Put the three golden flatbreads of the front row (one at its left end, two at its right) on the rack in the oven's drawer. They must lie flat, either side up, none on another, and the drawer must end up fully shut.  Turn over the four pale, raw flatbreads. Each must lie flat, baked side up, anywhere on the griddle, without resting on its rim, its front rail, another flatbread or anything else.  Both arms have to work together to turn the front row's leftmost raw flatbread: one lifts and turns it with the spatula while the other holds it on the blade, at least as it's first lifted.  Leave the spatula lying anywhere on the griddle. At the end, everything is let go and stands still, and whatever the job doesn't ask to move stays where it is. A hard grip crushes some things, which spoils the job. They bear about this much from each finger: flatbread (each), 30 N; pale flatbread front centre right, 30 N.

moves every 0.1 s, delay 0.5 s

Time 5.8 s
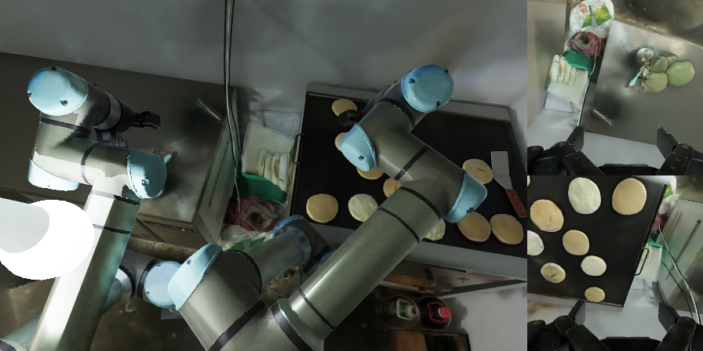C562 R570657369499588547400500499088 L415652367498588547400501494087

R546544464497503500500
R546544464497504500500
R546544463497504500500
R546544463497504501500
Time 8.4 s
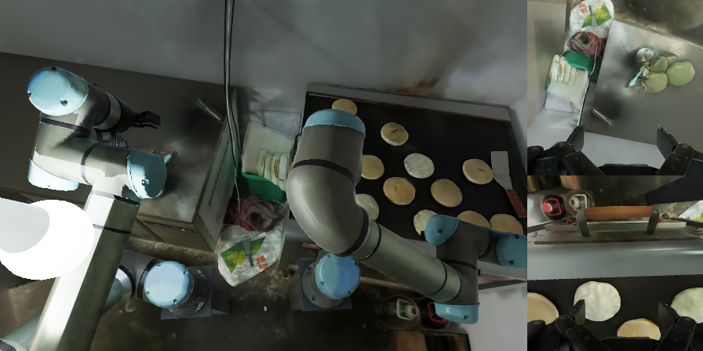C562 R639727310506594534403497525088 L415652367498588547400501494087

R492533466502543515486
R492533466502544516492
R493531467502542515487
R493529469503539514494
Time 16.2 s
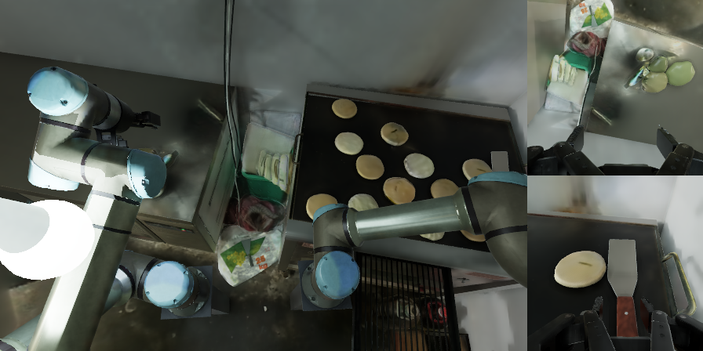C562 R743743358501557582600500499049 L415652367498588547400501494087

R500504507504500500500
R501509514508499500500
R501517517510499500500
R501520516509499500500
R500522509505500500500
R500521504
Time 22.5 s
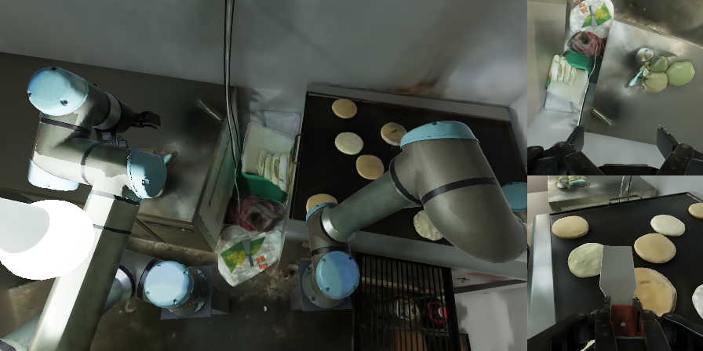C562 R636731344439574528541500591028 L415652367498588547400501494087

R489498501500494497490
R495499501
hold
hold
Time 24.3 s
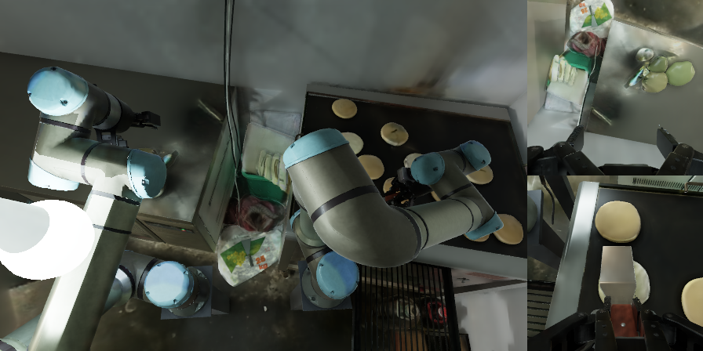C562 R605728345468595502507501600028 L415652367498588547400501494087

R466515501500500511490
R466513501500500510490
R466510502500500508490
R467508502500500506490
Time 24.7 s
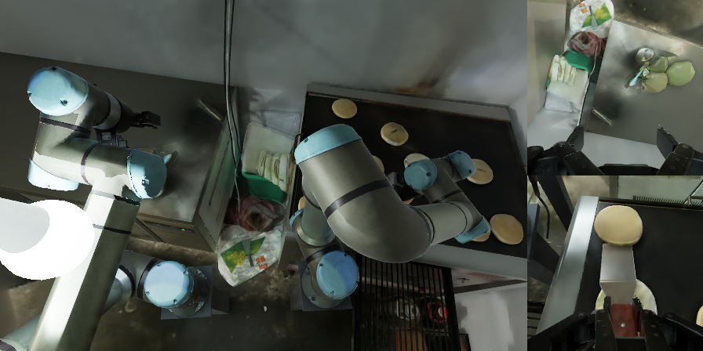C562 R594736346450587503507500600028 L415652367498588547400501494087

R470505502500500504490
R475504501
R489503501501500505490
R501504500501500509490
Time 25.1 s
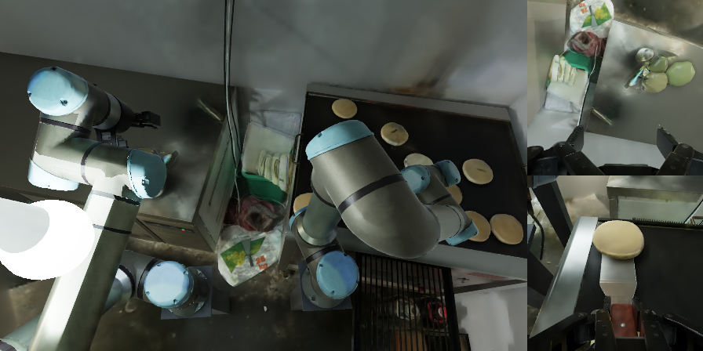C562 R582741347440580504507501600028 L415652367498588547400501494087

R514499500501500513490
R519494499501500513490
R519487499501500510490
R516485499500500507490
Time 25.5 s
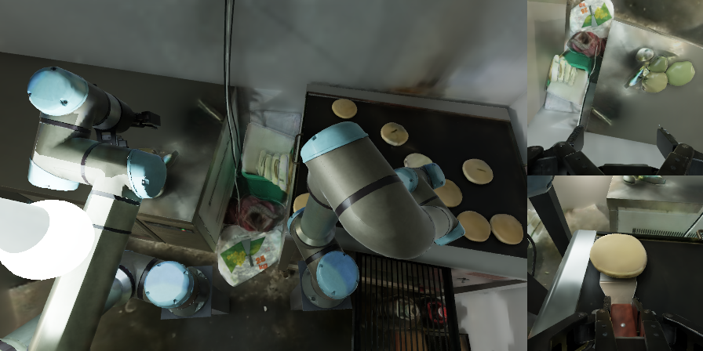C562 R573743347436577504507501600028 L415652367498588547400501494087

R509490500
R504496500
hold
hold
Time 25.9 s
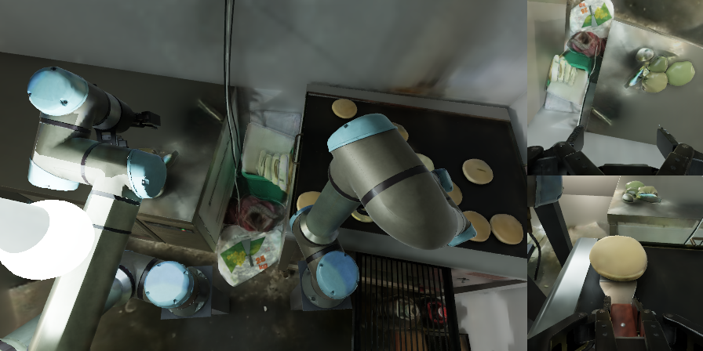C562 R578742347425566505506500600028 L415652367498588547400501494087

R510498497
R520496494500499499490
R538494489500497499490
R547493486500496499490
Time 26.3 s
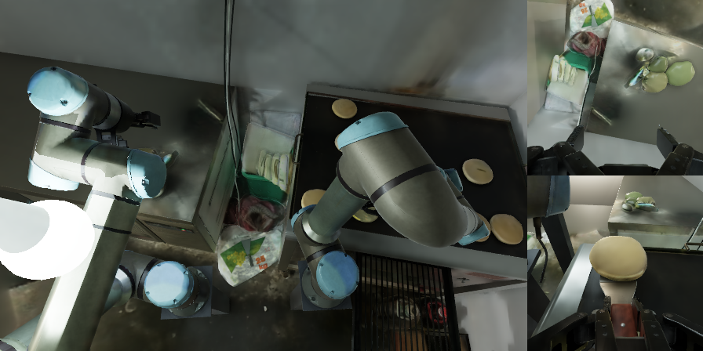C562 R581739347423564504506501600028 L415652367498588547400501494087

R561494480500495500490
R566496476500495500490
R570498471500494500490
R568499468500493499490
R566500462500493499490
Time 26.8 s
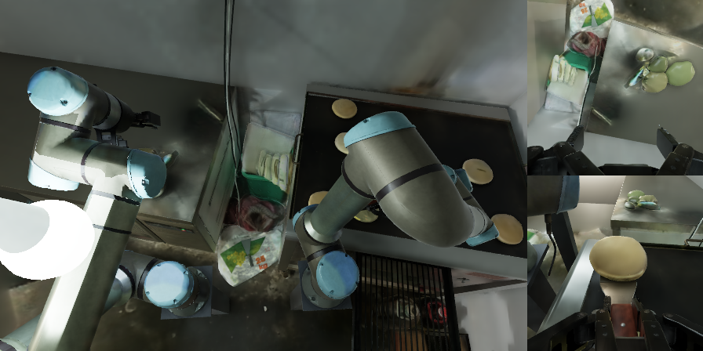C562 R592737343424565502503501600028 L415652367498588547400501494087

R564501458500492499490
R558502451500492499490
R554503447500491499490
R544504439500491499490
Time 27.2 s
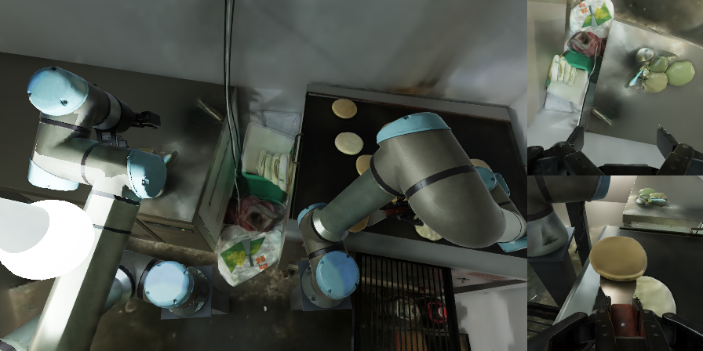C562 R616736333424565496496501600028 L415652367498588547400501494087

R538504435501491500490
R524511431501491499490
R516518430500491499490
R504536437500492499490
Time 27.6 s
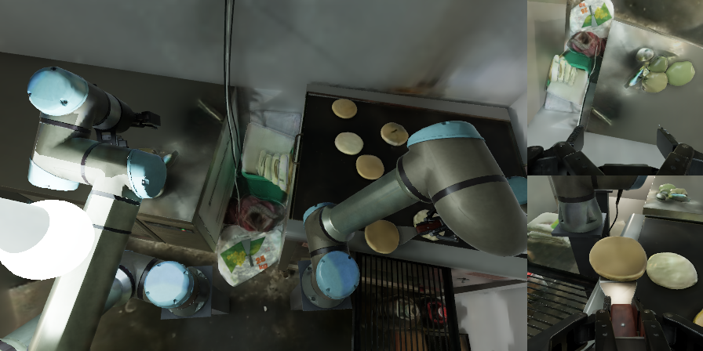C562 R638737316426566488485501599028 L415652367498588547400501494087

R499549445500494500490
R494557458500495500490
R493555465500496500490
R493539477502497496490
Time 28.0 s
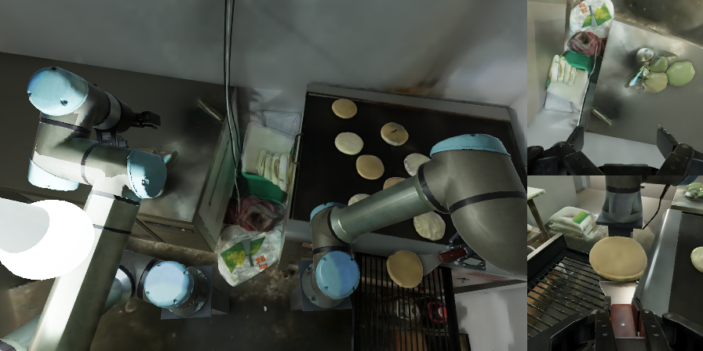C562 R648740291429568480474501596028 L415652367498588547400501494087

R493525483503499492490
R492505491506499485490
R490496493508500480490
R492488496509500477490
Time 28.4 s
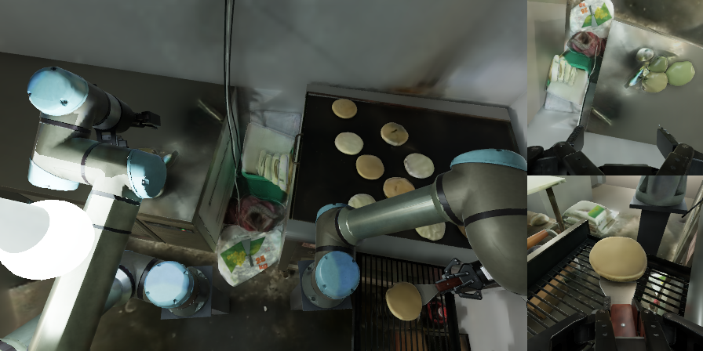C562 R647759274431568475467501594028 L415652367498588547400501494087

R495487497508500478490
R508486502507500482490
R516486505506500485490
R530490511503500491490
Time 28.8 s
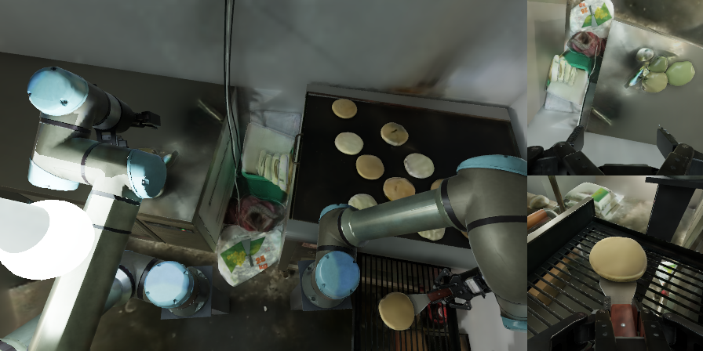C562 R644764270444580479465500594028 L415652367498588547400501494087

R537494514501500495490
R544495516500500500490
R542495516500500502490
R528488511497500510490
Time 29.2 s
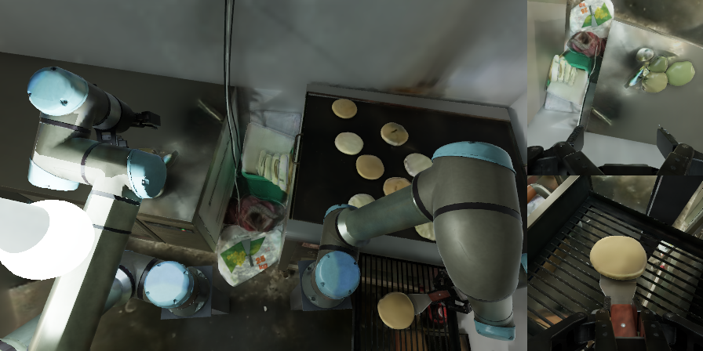C562 R646760270465593487466500594028 L415652367498588547400501494087

R515484507494500516490
R504484501493500516490
R503489501495500511490
R501495500498500505490
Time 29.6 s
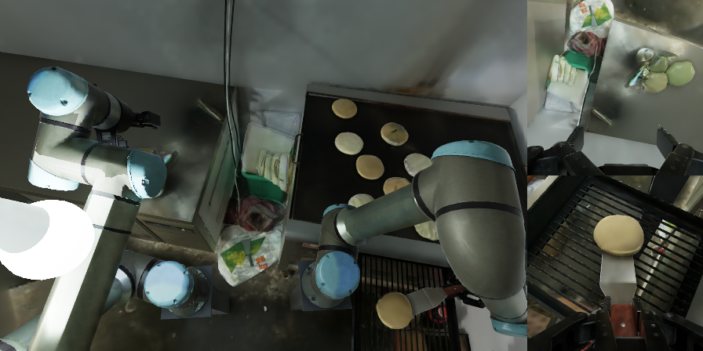C562 R660757275468594488466501594028 L415652367498588547400501494087

R501498500
hold
hold
hold
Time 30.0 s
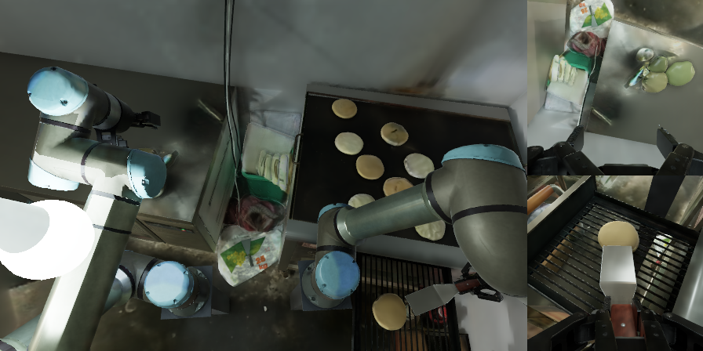C562 R664752276452586482466501594028 L415652367498588547400501494087

hold
R503492506500499500490
R505484511500497499490
R510469522500495498490
R512460528501493498490
R518452540501490497490
R520451547502488497490
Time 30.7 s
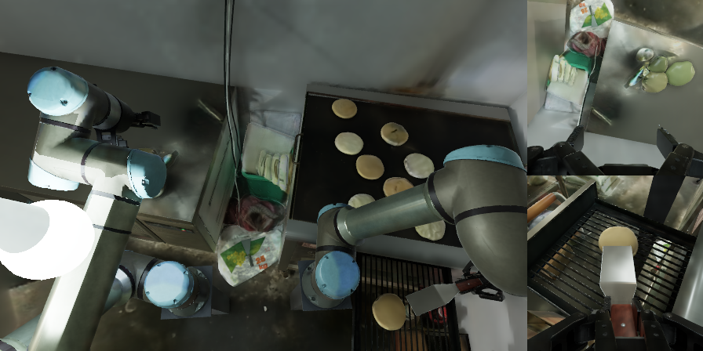C562 R664751277450585481466501594028 L415652367498588547400501494087

R524457557502486496490
R525464560503486496490
R526474565503484495490
R527480566503484495490
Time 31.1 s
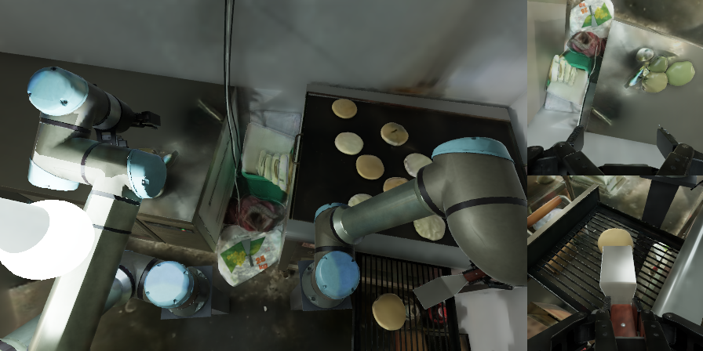C562 R668738286454586478458501591028 L415652367498588547400501494087

R527485568504483496490
R528486568504483496490
R527490569504482497490
R528491569504482496490
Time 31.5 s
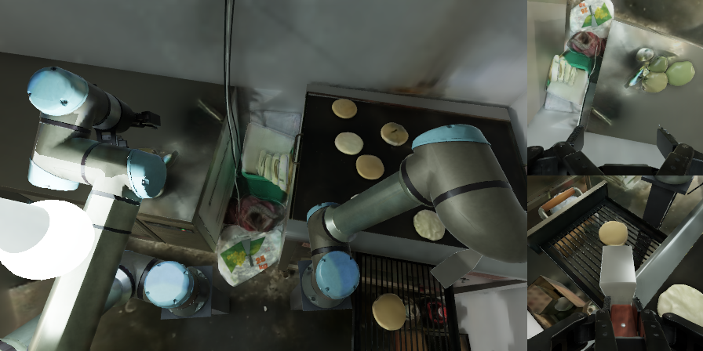C562 R678724308463589473442501582028 L415652367498588547400501494087

R528493569505482497490
R528493569505482497490
R528494569505482497490
R527494567505482497490
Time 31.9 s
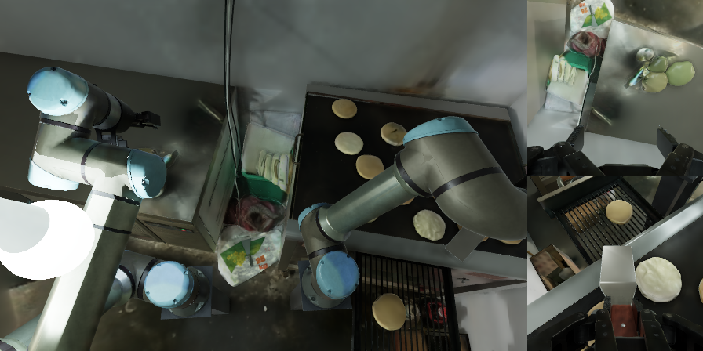C562 R689719333475592471426501567028 L415652367498588547400501494087

R524496558505484498490
R520498550504486499490
R514500535503490499490
R510500527502493500490
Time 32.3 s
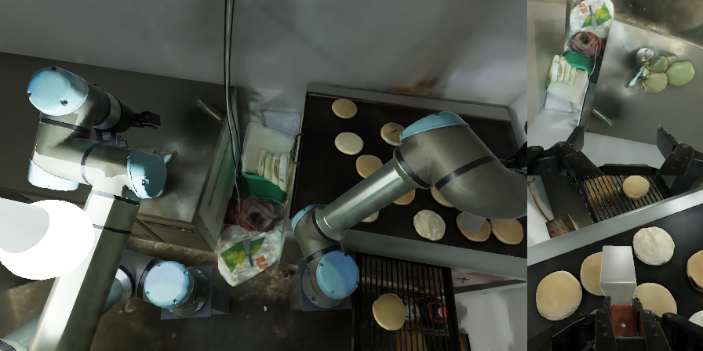C562 R700716358486595472412501548028 L415652367498588547400501494087

R505501513501496500490
R502501506
hold
hold
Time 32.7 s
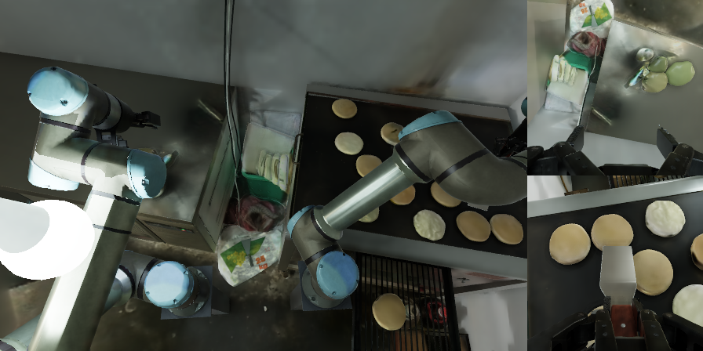C562 R708714377493597475405501531028 L415652367498588547400501494087

R500498501
hold
hold
hold
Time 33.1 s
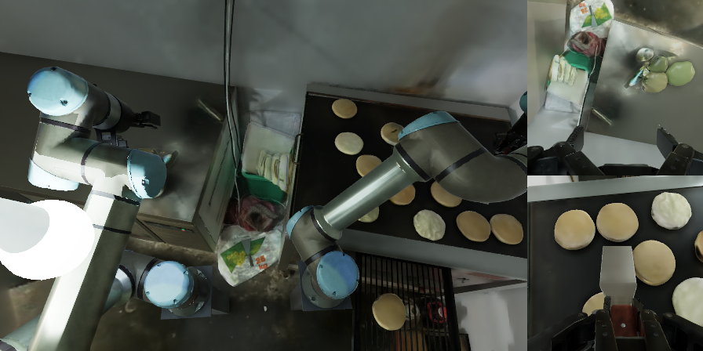C562 R709715380494597476404501528028 L415652367498588547400501494087

hold
R499507496502500499490
R497515492503500499490
R496524487505500499490
R496528485506500499490
R496528487497500501490
R497525489488500503490
R498522492483500505490
R497523492484500505490
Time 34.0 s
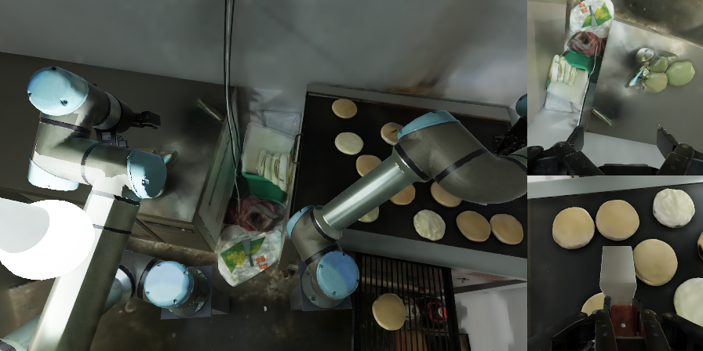C562 R708719378495598479404501528028 L415652367498588547400501494087

R498520493487500504490
R498518494489500503490
R498516494490501503490
R498517494490501503490
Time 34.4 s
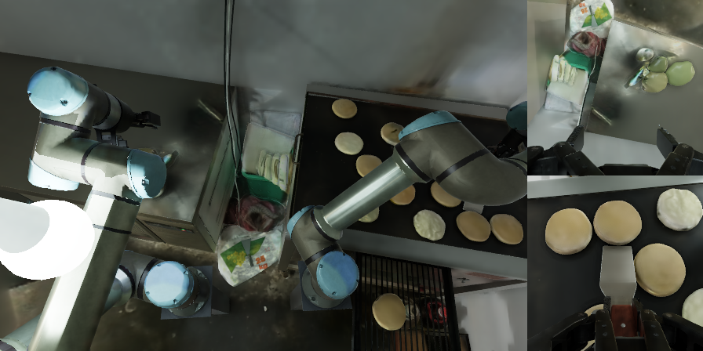C562 R707728373493595470404501527028 L415652367498588547400501494087

R498517491490500503490
R497516488491500503490
R495515480491500503490
R493515473491500503490
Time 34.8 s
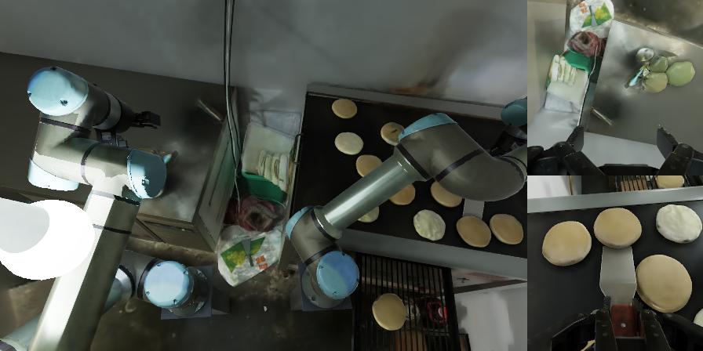C562 R706733371489589456404501528028 L415652367498588547400501494087

R491513469492500502490
R492507469494500501490
R493504473497500501490
R494504475498500501490
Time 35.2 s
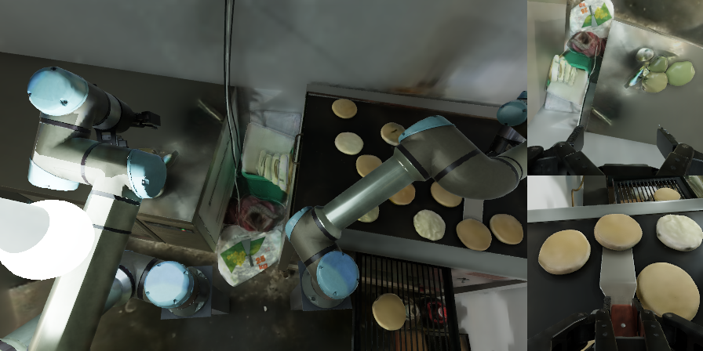C562 R705738367486583446404501528028 L415652367498588547400501494087

R498504488495501502490
R501505500491501502490
R505501513488500503490
R503498517487500504490
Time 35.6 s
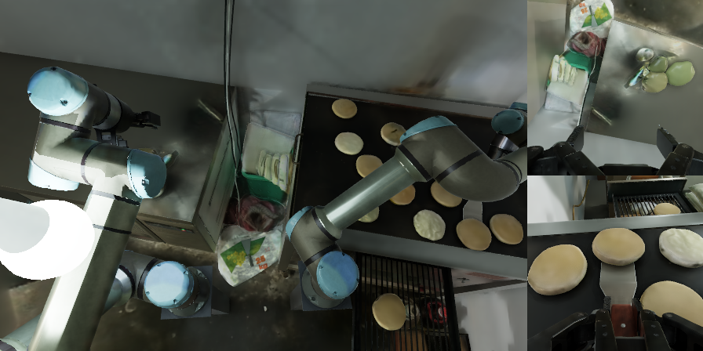C562 R702742356484578439404501527028 L415652367498588547400501494087

R504491517490500503490
R503490514493500502490
R502493508
R501499503
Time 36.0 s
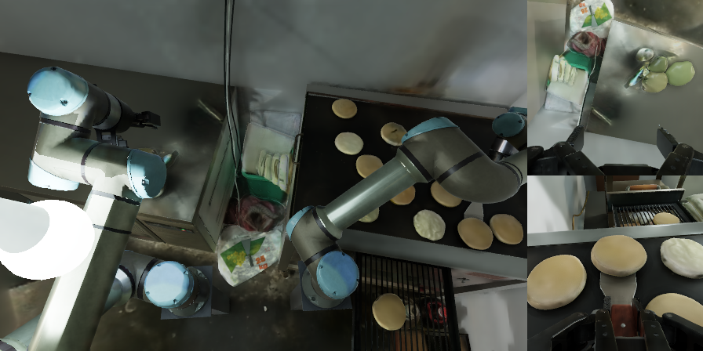C562 R702742355482571433404501528028 L415652367498588547400501494087

R499503499
R499503499
R499503499
hold
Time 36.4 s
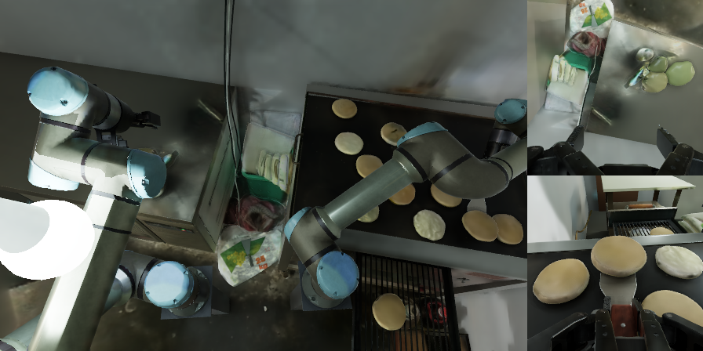C562 R704738360480564426404502527028 L415652367498588547400501494087

hold
hold
R496500490501501500490
R493498481501503500490
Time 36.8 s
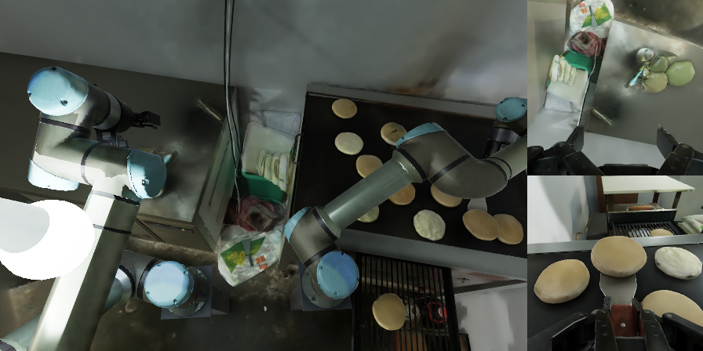C562 R703738360480564426404501527028 L415652367498588547400501494087

R486494463501505500490
R483492453501506499490
R476493438501507499490
R474495433501508499490
R472498428501509500490
R473500429501509500490
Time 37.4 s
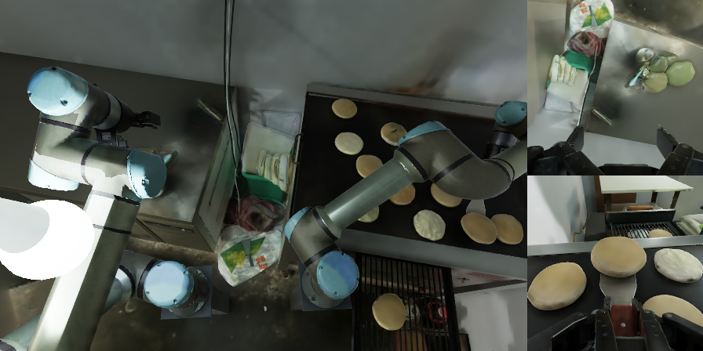C562 R701738354478564427405501530028 L415652367498588547400501494087

R473501428501509500490
R472502428501508499490
R472506429501508499490
R473509430501508499490
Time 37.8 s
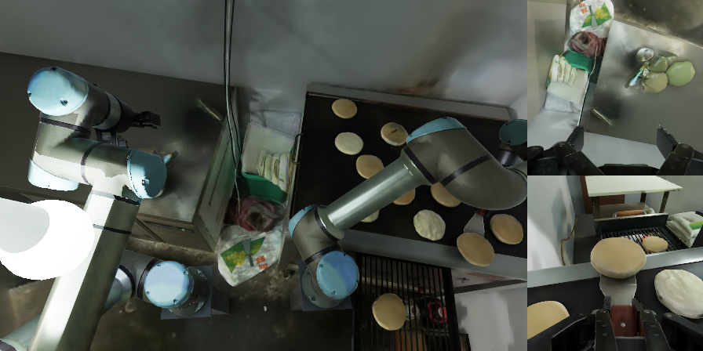C562 R691737330471565430408501539028 L415652367498588547400501494087

R474519432501508499490
R474526433501508499490
R475535437501507499490
R477537438501507500490
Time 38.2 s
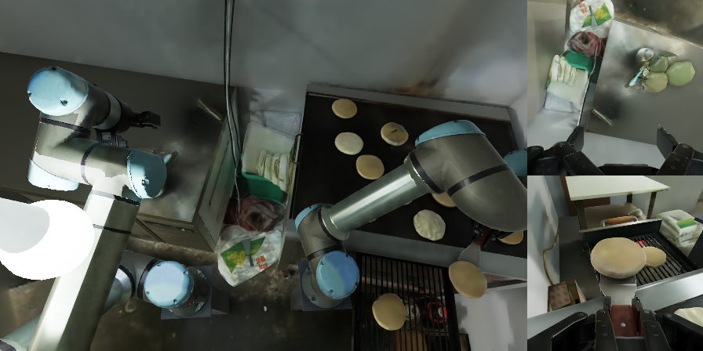C562 R680739304464566434413501549028 L415652367498588547400501494087

R479542446501506500490
R481544451501506500490
R485535466504504497490
R489523475507503495490
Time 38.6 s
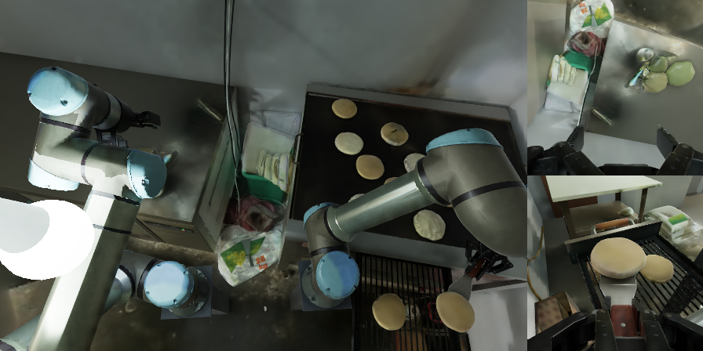C562 R670748280458567439418501558028 L415652367498588547400501494087

R491506486513501490490
R492496488517500486490
R495488492518500485490
R498488495517500486490
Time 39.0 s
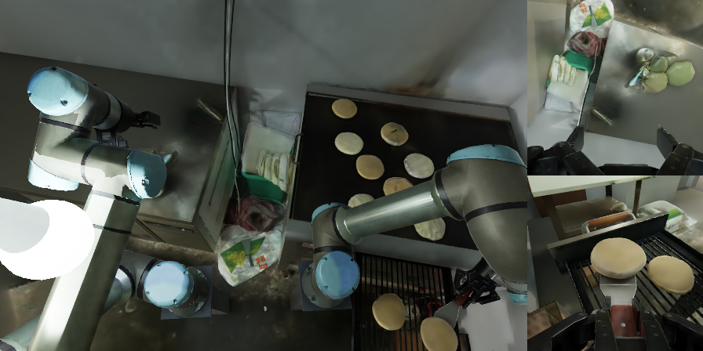C562 R663763261455569443423501564028 L415652367498588547400501494087

R505487505515500488490
R511485513513500489490
R521489525508500493490
R526493531504500497490
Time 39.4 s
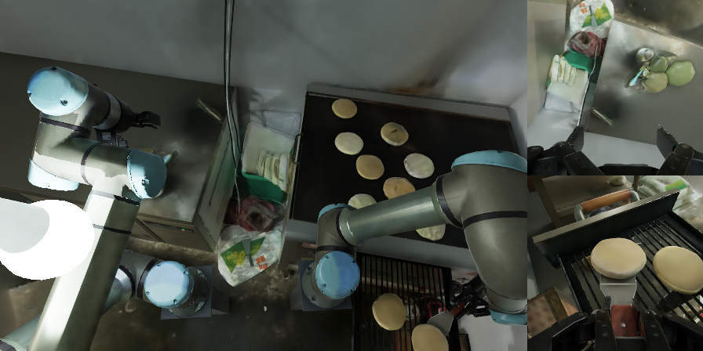C562 R659763257466584458423501564028 L415652367498588547400501494087

R530496536
R529495536499500501490
R519489525492500506490
R511483514487500511490
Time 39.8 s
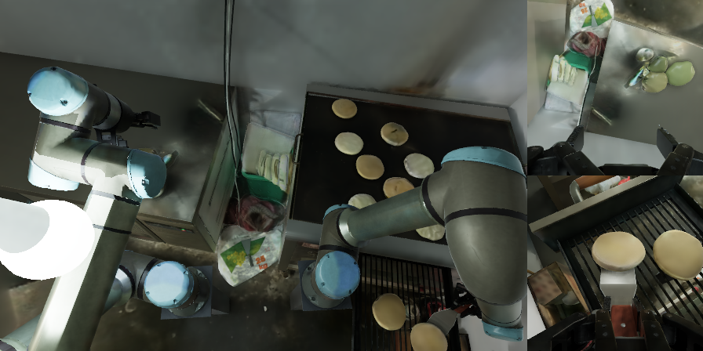C562 R663759261478594473424501565028 L415652367498588547400501494087

R503484504487500511490
R503489503490500508490
R500495502495500504490
R501498501
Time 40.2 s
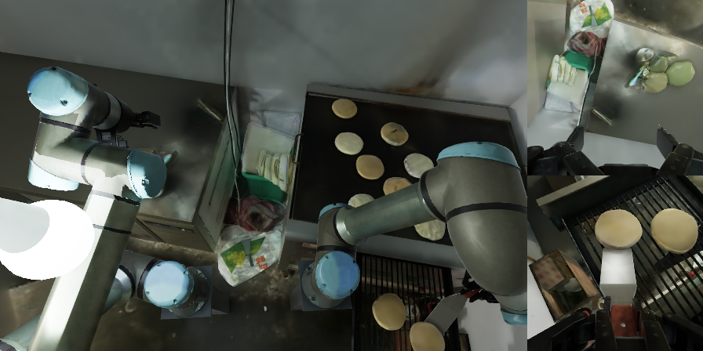C562 R673756273477593471424501565028 L415652367498588547400501494087

hold
hold
hold
R500496505500496500490
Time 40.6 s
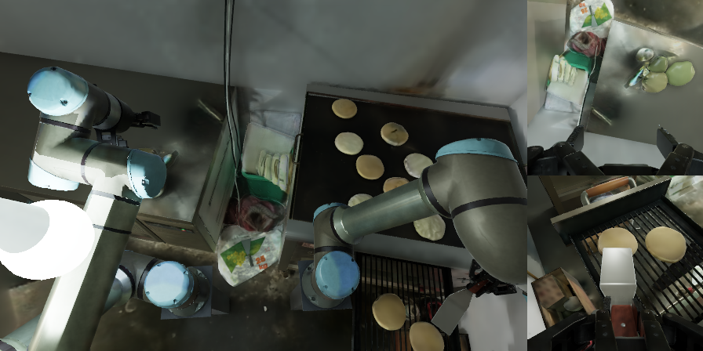C562 R674751274466585459424501564028 L415652367498588547400501494087

R500492510500492500490
R499485520499486500490
R498481525499482500490
R497474534499475500490
R497470538499471500490
R497467544499468500490
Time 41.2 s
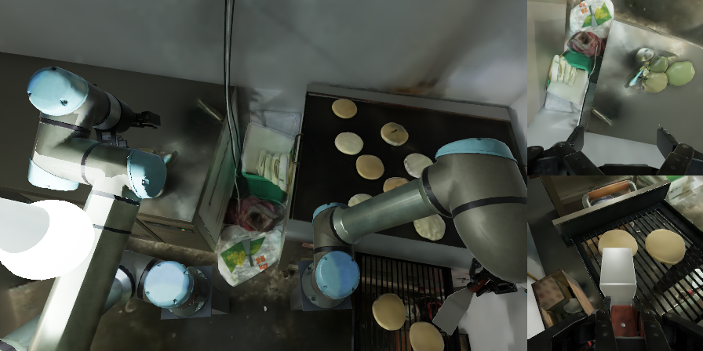C562 R674751276468585457421501561028 L415652367498588547400501494087

R497468546498467500490
R497472548498466500490
R497476548498465500490
R497481547499466499490
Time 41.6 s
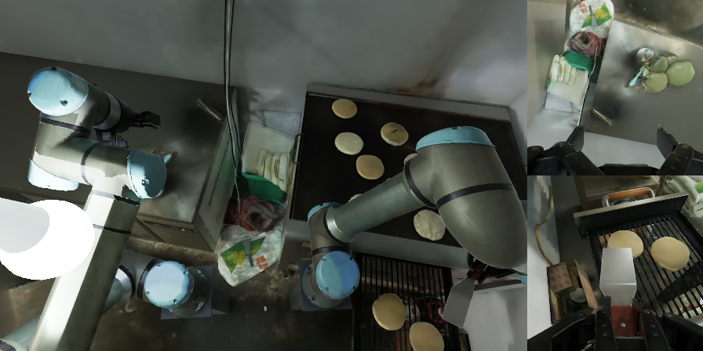C562 R673742287481584449407501536028 L415652367498588547400501494087

R497484547499466499490
R497489548499466499490
R497492548498465500490
R496495548498465499490
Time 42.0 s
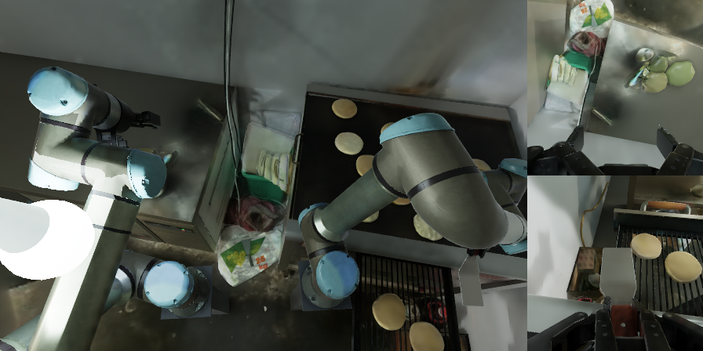C562 R672732304504583444400501493028 L415652367498588547400501494087

R496496549499466499490
R496497547499467499490
R496498545499469499490
R496500537499474499490
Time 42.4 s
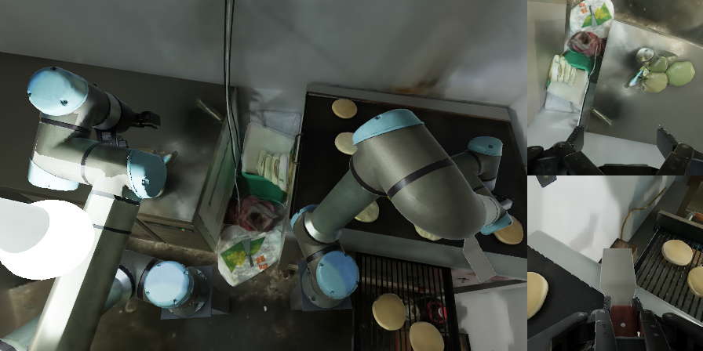C562 R672727322529582450413501451028 L415652367498588547400501494087

R497502532500478499490
R498503522500484500490
R499503517500488500490
R499502508500494500490
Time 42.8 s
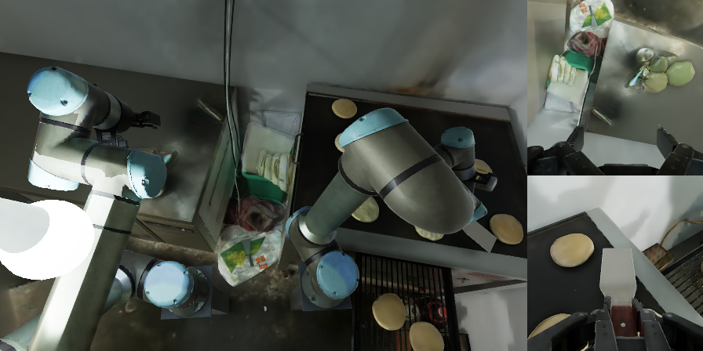C562 R671726339548581466441501419028 L415652367498588547400501494087

R499501504
hold
hold
hold
